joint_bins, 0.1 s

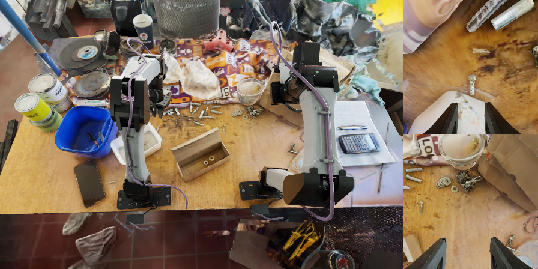R joints -9 66 79 -75 -4 -8, 250 -257 275, 47 0 -88, 0 -100 1, 37. L joints -10 126 99 -82 -3 9, 340 181 64, -30 10 -95, -33 -94 0, 23. Camera -179 25 874, 45 -3 -89, -7 -100 0

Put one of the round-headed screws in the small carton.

128 128 128 128 128 128 107 128 128 128 128 128 128 69
